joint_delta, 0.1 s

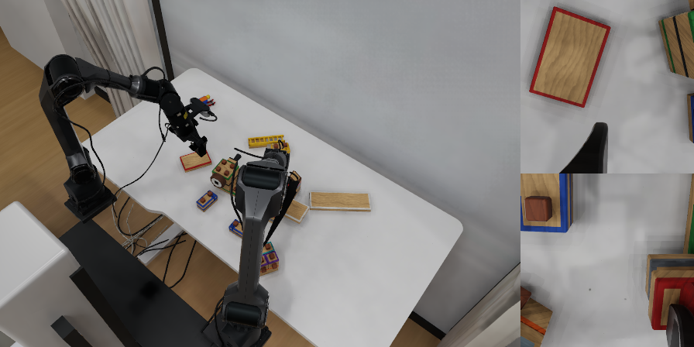R joints 27 119 -73 -1 46 -70, 324 -117 84, -1 0 -100, 99 16 -1, 5. L joints -23 92 -51 0 40 -17, 294 180 170, 19 -12 -97, -11 -99 10, 85. Camera -242 -561 1182, 46 40 -79, 66 -75 0

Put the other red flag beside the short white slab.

R498501500495498497495 L500500500500500500501
